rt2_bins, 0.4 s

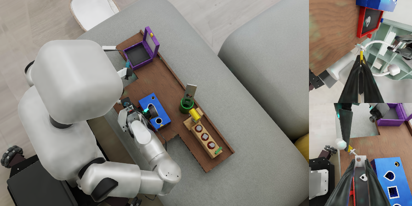R 190 31 132, 16 76 -62, 99 -12 11, 17. L 169 86 94, -11 -84 -54, 16 -55 82, 4. Camera 101 -280 1145, 16 26 -95, 85 -53 0

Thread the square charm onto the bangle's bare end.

0 129 130 122 128 128 128 255 128 128 128 128 128 128 255
